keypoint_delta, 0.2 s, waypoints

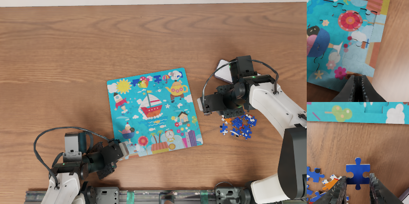R 208 829 270, -20 97 10, -20 -14 97, 26. L -127 869 111, 59 75 28, 44 -1 -90, 0. Camera 890, -1 95 33, 100 2 0

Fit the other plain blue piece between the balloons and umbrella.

R471499520502500499505504491 L499505495491509494491509494
